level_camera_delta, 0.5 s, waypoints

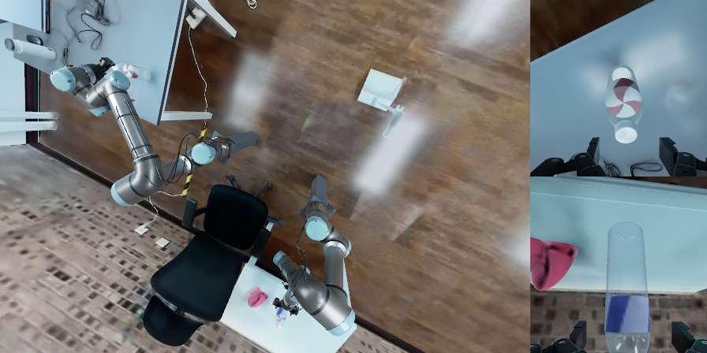R -150 1005 -1129, -25 37 -89, 96 0 -27, 88. L -1030 914 221, -29 91 31, -73 0 -69, 65. Camera 1954, -24 93 -27, 97 25 0

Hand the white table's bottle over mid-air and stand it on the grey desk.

R483528434500500500499 L500500500500500500501
